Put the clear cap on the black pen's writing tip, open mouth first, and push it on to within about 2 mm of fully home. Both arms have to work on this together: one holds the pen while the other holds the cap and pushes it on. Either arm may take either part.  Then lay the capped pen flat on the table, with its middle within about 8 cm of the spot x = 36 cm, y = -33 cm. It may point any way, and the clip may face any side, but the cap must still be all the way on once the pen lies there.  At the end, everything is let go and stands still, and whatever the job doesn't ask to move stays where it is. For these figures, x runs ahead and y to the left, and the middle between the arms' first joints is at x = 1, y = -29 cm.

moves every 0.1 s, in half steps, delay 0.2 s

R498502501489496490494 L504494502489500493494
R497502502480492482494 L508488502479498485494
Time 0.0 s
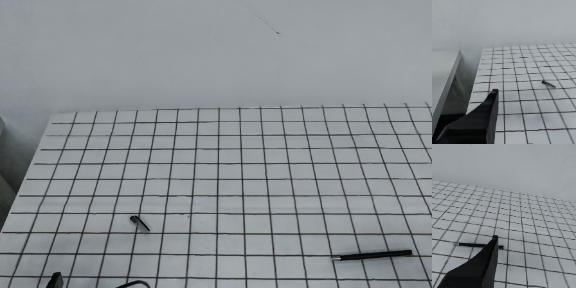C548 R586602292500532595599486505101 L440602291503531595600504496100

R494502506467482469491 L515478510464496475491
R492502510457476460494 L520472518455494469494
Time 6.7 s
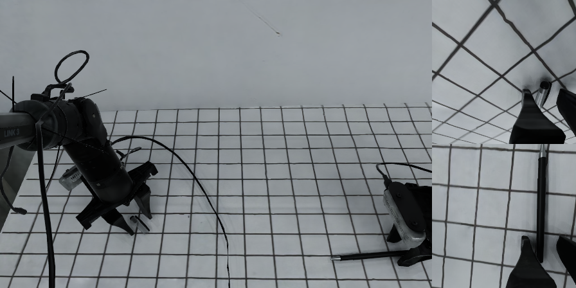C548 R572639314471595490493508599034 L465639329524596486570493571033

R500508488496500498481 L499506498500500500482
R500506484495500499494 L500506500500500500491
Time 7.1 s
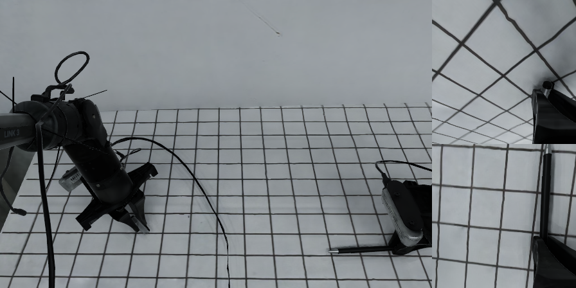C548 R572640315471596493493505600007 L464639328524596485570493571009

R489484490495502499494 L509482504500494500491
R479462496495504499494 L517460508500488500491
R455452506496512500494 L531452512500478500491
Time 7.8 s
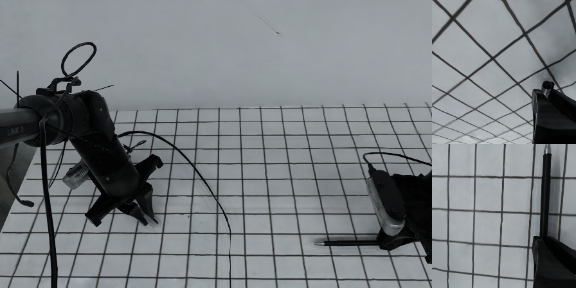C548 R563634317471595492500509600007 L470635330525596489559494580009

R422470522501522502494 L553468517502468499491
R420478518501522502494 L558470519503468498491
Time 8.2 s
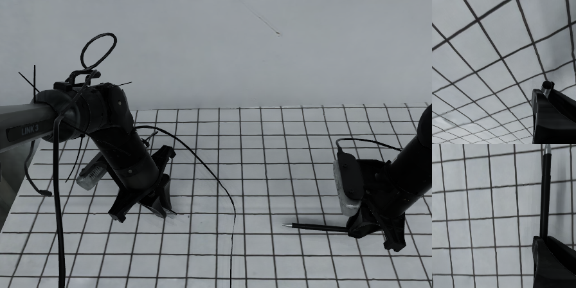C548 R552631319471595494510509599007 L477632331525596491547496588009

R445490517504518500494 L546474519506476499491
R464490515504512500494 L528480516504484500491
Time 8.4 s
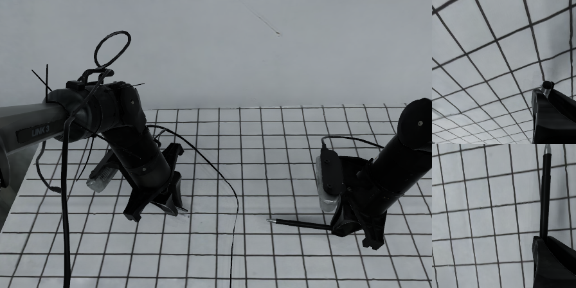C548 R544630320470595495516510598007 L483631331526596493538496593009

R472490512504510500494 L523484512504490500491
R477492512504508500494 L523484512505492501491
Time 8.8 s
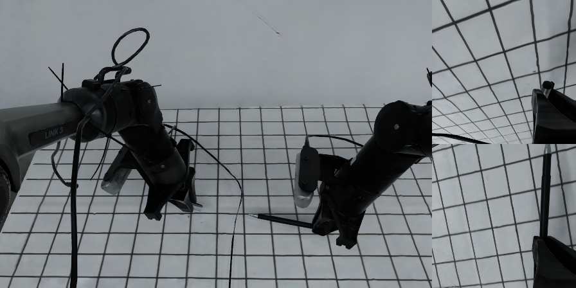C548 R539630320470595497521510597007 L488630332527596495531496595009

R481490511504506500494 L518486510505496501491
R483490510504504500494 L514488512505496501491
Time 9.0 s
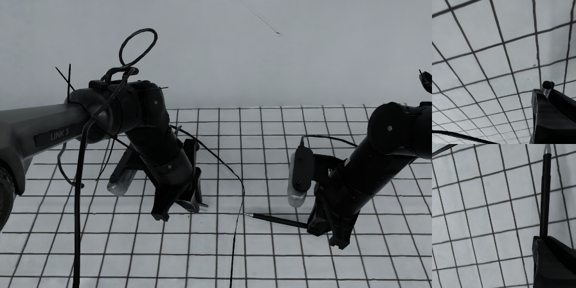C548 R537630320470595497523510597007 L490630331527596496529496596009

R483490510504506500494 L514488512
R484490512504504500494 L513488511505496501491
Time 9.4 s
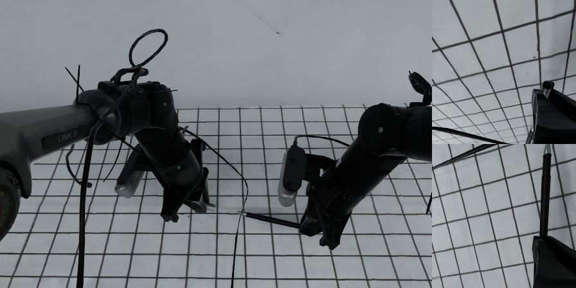C548 R534630320471596497526510596007 L493629331527596497527496596009

R497492511 L498488513
R499492510 L498488513
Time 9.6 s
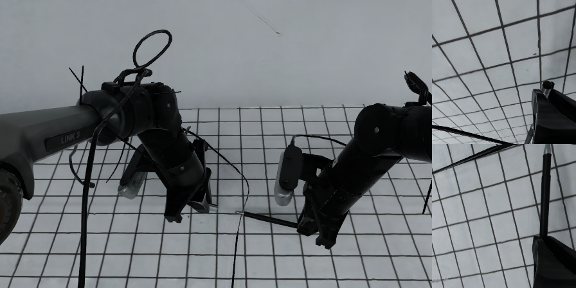C548 R534630320471596498526511596007 L494630331527596497526496596009

R499492510 L498488513
R500492512 L498488513
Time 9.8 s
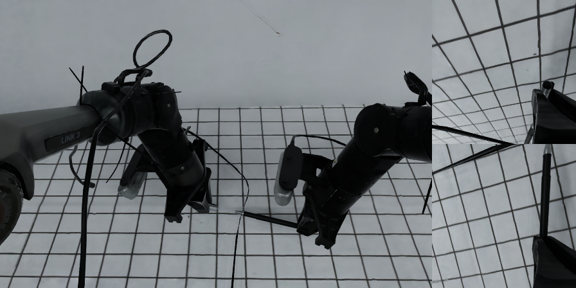C548 R534630320471596498526511596007 L494630331527596497526496597009

R500492512 L498488513
R499492510 L499490510
R499492510 L499492505
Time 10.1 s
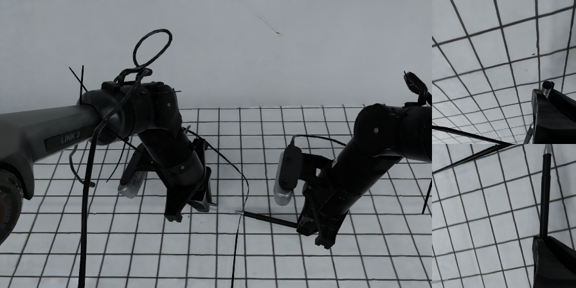C548 R534630320471596498526511596007 L494629332526596498526495596009

R500492512 L498496501
R499492510 L500496500
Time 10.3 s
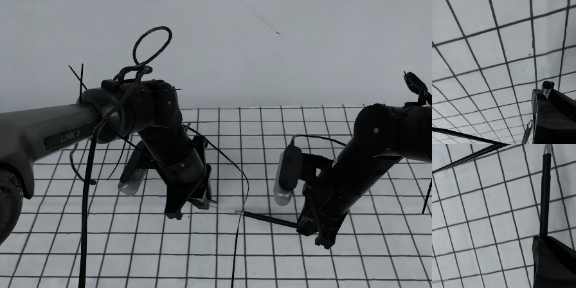C548 R534630320471596498526511596007 L494629332526597499526494596009

R499492510 L500496500
R499492510
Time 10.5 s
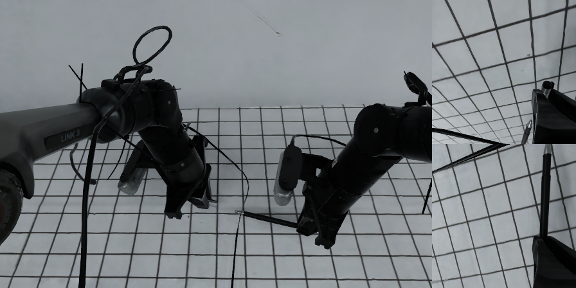C548 R534630320471596498527510596007 L493629332526597499526494596009

R500492512
R499492510
R499492510
R498492508
R498492508
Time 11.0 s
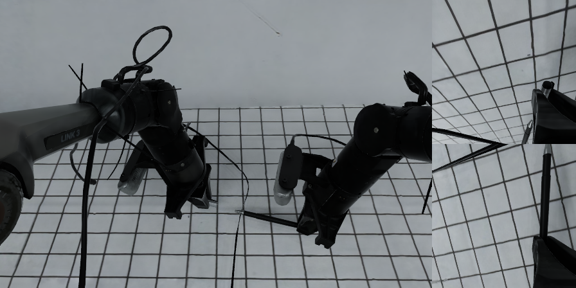C548 R534630320471596498526510596007 L493629332526597499526494596009

R500492507
R500492507
R500492507
R500492507
R500492507
R500494507
R499494505
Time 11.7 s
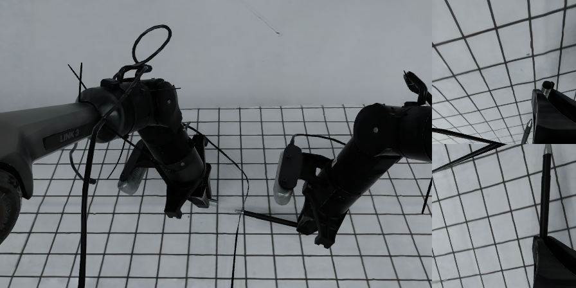C548 R534630321471596498527510596007 L494628333526597499526494596009

R499494505
R499496503
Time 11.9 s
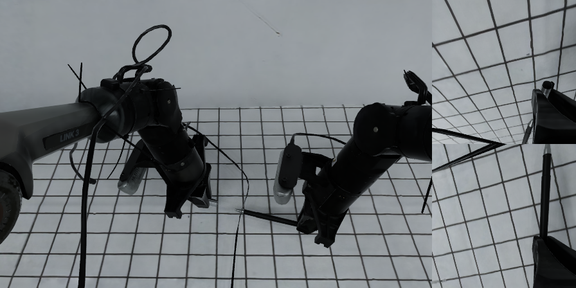C548 R534630321471596499527509596007 L494628333526597499526494596009

R499496503
R499496503
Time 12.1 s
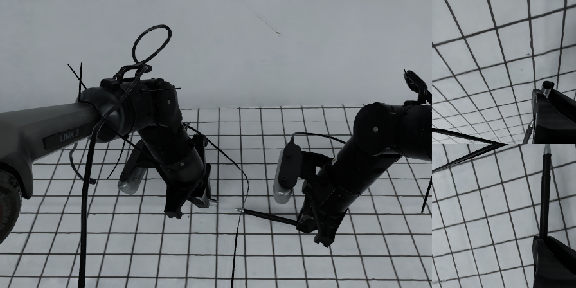C548 R534629321471596499527509596007 L494628333526597499526494596009

hold
L508500498499502498491
L514502496
L518502496
L522504494498502497491
L521506492
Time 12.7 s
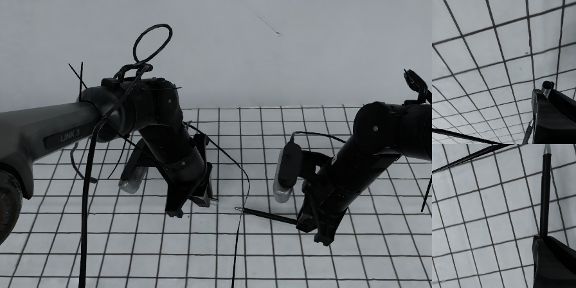C548 R533629321471596499527509596007 L495628333526596500527493596009

L521510492496502498491
L519510493
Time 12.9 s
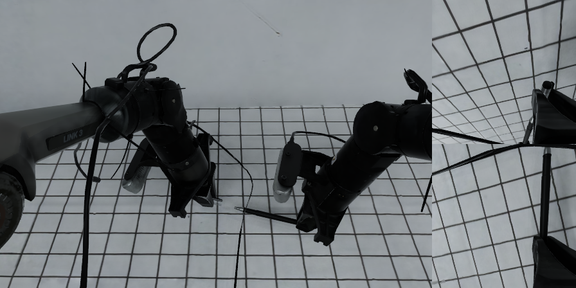C548 R533629322471596499527509596007 L496627332527596500528492596009

L515510493
L509510495
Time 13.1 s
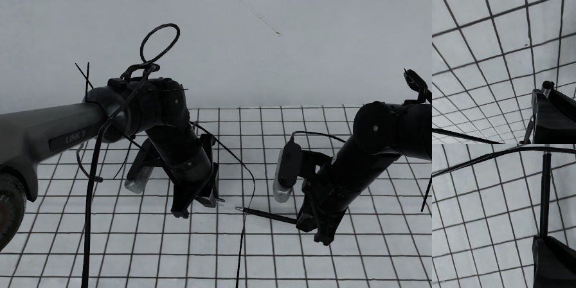C548 R533629322471596499527509596007 L497627332527596500529492596009

L506510494
L506510494
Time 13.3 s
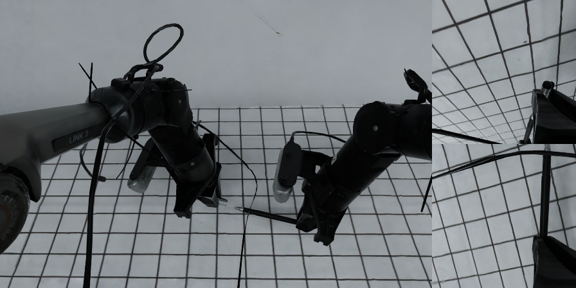C548 R533629322471596499527509596007 L498627332527596500529492595009

L504510495
L504510495
L506510494
L506510494
L504510495
L504510495
L504510495
L506510494
L504510495
L504508495
L504506495
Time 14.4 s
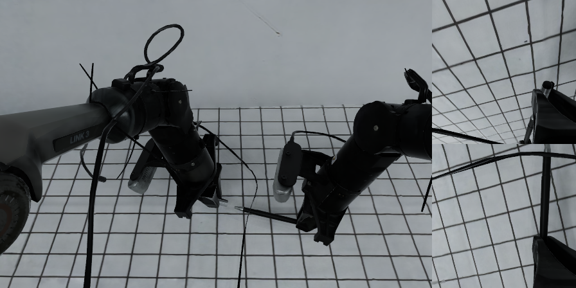C548 R533629322471596500527509596007 L498628332527596499528492596009

L502506496
L502508496
L502508496
L502506496
L502508496
L502508496
L502506496
L502506496
L502506496
L502506496
L504508495
L506510494
L506508494
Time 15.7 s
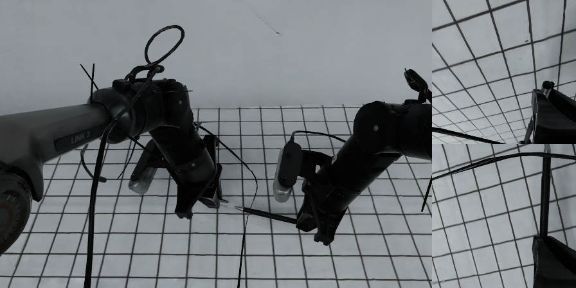C548 R533629322471596500527509596007 L498628332528596499528493596009

L503508493
L501506495
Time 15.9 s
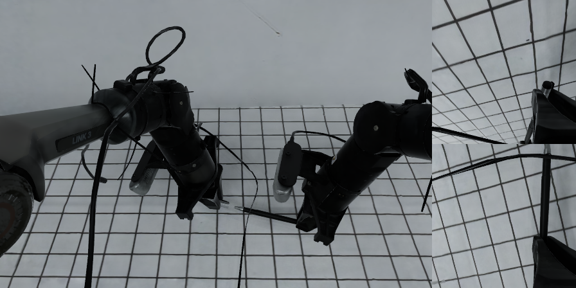C548 R533629322471596500527509596007 L499628332528596499528493596009

L501506497
L500506496
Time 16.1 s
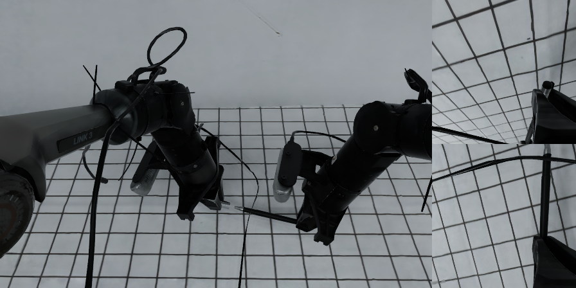C548 R533629322471596500527509596007 L499629331528596498528494596009

L500506496
L500506496
L500506496
L500506496
L501506497
L501506497
L499504498
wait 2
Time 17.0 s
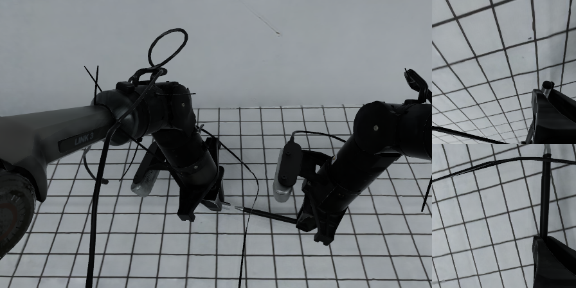C548 R533629322471596500527509596007 L499629331528596498528494596009

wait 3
L503502498
L511500498
L514500496
L518498496
L516496500
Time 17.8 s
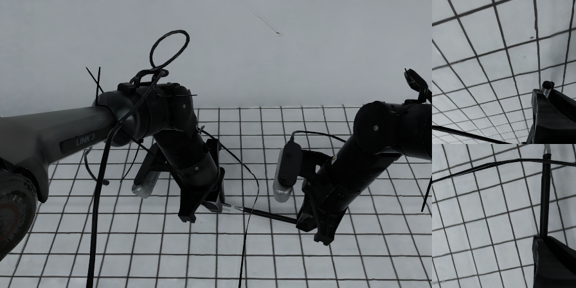C548 R533629322471596500527509596007 L500629330527596497528495596009

L517496501
L520494502
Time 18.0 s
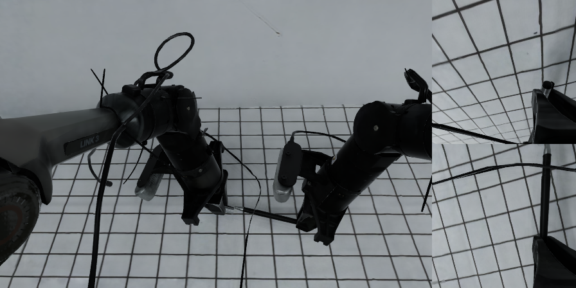C548 R534629322471596500527509596007 L501630330527596497528495596009

L521492504
L524492502
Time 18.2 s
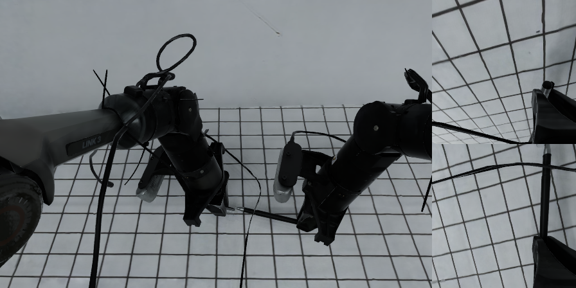C548 R534629322471596500526508596007 L501630329527596496527496596009

L529490501
L529490498
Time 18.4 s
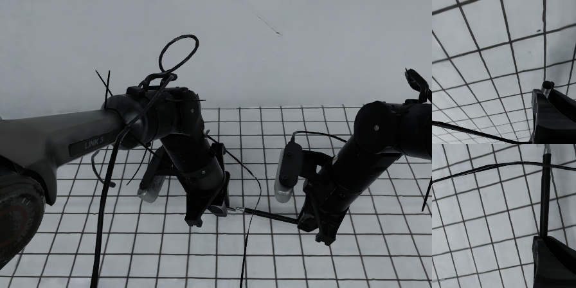C548 R534629322472596499526509596007 L501630329527596497526496596009

R496498500 L534488498502504496491
R496500500 L539488495502504496491
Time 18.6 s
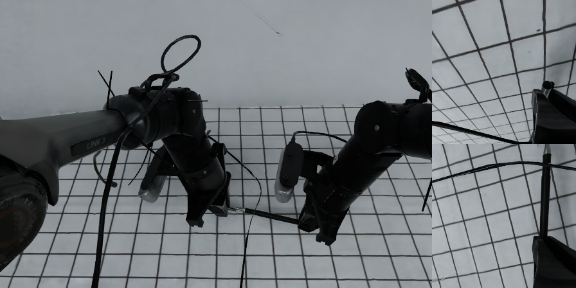C548 R534629321472596499526509596007 L501631330526597497526496596009

R496500500 L538488493504504495491
R494498501 L540488489502506496491
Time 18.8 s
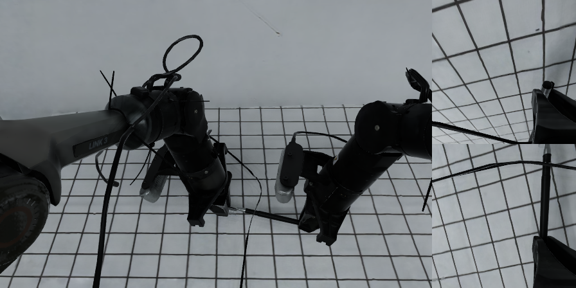C548 R535629321472596499526509596007 L502631330526597497526496596009

R492496502 L545488489502506496491
R490496503 L545488489501504495491
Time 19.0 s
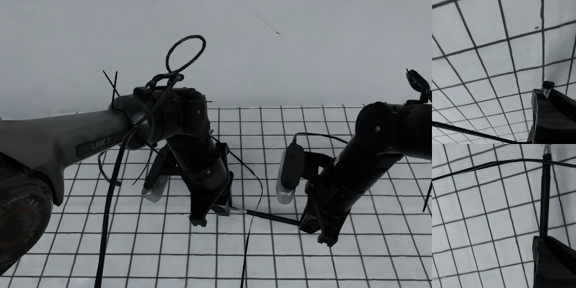C548 R535630321472596498526509596007 L502631330525597497526496596009

R484492508505500504494 L548486487502504492491
R478490511507502508494 L552484485501504490491
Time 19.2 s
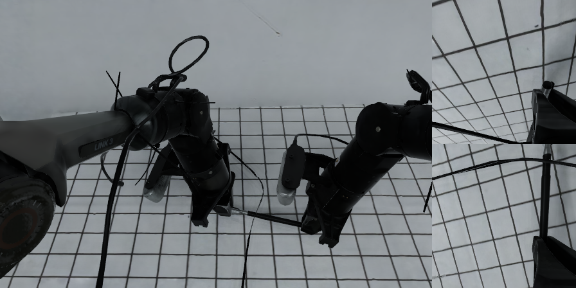C548 R536630320473596498526510596007 L503631330524597498526496596009

R473488514508502509494 L553482484501504490491
R470486516508502509494 L560480482500504488491
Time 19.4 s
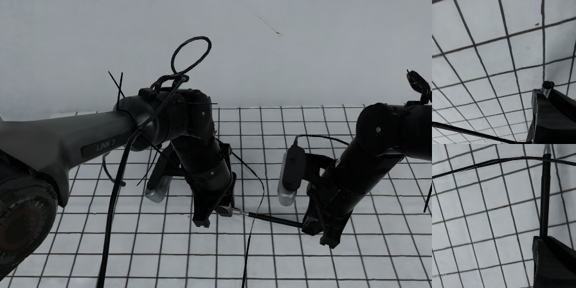C548 R536630320473596497526510596007 L503631330524597498526496596009

R500500500500500500494 L500500500500500500491
L500500500
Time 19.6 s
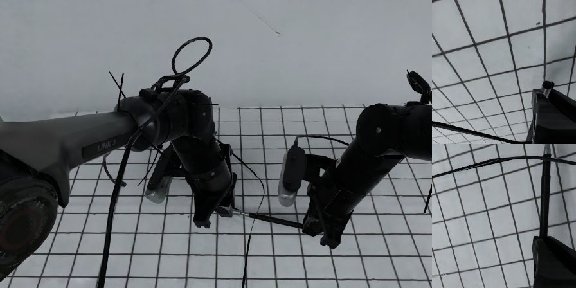C548 R536630320473596497526510596007 L503631330524597497526496597009

R497498502 L508498498
R497498502 L508498498
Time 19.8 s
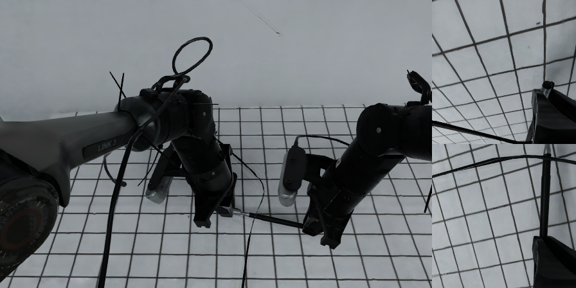C548 R536630320473596497526510596007 L503631330524597497525496597009

R492496502 L500492500
R490496503502500503494 L494488501500502496491
R489494505 L489486502501504495491
R491496505 L491486501501504495491
R492496507504500502494 L490482503502504496491
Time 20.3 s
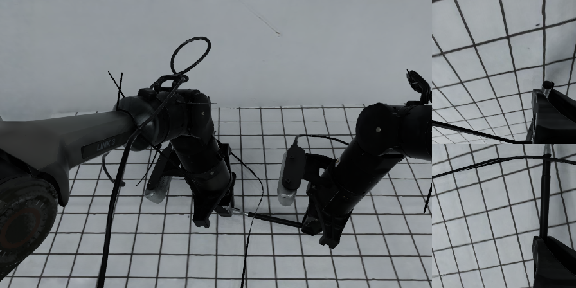C548 R535630320472596498526510596007 L502631330525597497525497597009

R494496506 L489480505502504496491
R491496505504500502494 L487480506502504496491
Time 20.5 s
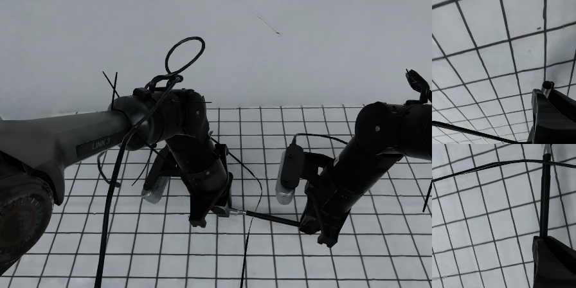C548 R535630321472596498527510596007 L502631330526597497526496596009

R491496505 L487478506504504495491
R495498503504502502494 L488482503502504496491
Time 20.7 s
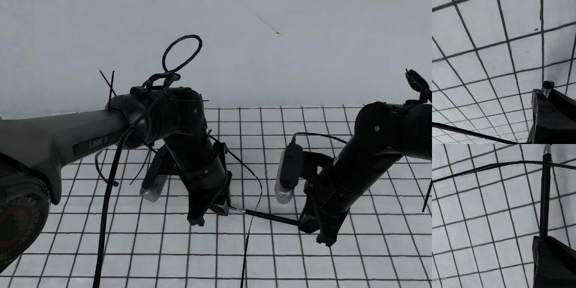C548 R534629321471596499526509596007 L501630330527596497527495596009

L491486501
L496488500
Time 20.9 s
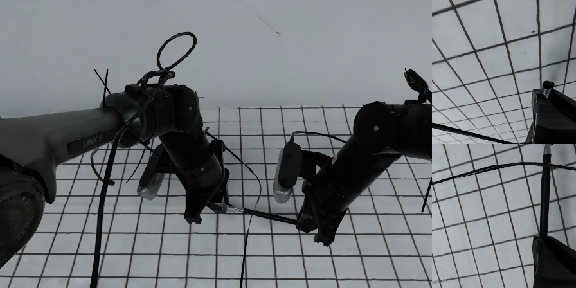C548 R533629322471596500527508596007 L501629331528596498527494596009

R502504496 L497488499
R504504495 L499488498
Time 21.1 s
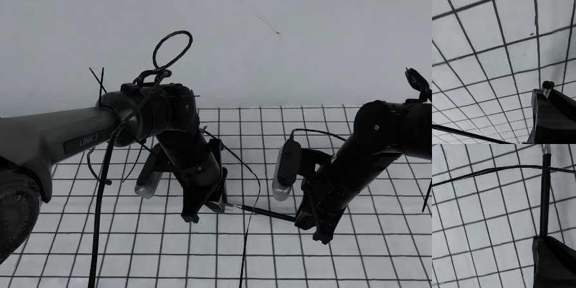C548 R533628322470595501527507596007 L500629331528596498528494596009

R502504496 L499488498
R502504496 L499488498
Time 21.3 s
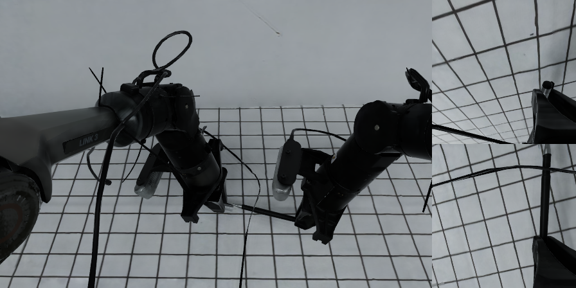C548 R533628322470595501527507596007 L500629331528596498528494596009

R502504496 L497488499
R502504496 L497488499
R502504496 L499490498
R502504496 L499494498
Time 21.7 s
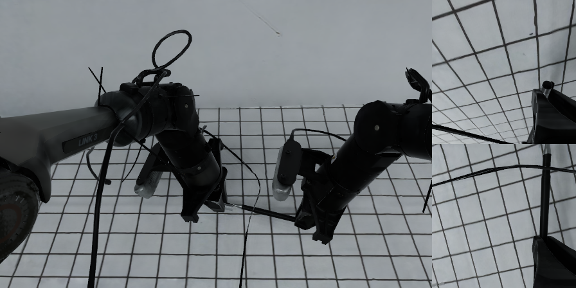C548 R533628322470595501527507596007 L500629331528596498528494596009

R503502498 L499494498
R503502498 L497494499
